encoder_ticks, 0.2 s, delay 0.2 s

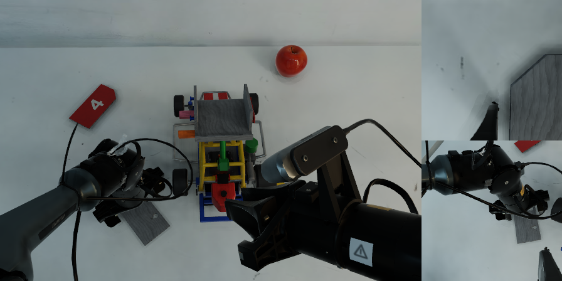R joints 45 71 -72 12 42 10, 241 -15 320, 46 65 -60, 58 -73 -36, 21. L joints -21 114 -73 9 49 -69, 364 178 13, 10 8 -99, 64 -77 0, 77. Camera 97 23 684, 53 0 -85, -1 -100 0
2556,2851,1233,2181,2526,2158,21,1808,3340,1220,2154,2604,1261,77

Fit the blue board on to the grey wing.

2556,2851,1233,2181,2526,2158,21,1808,3340,1220,2154,2605,1261,36
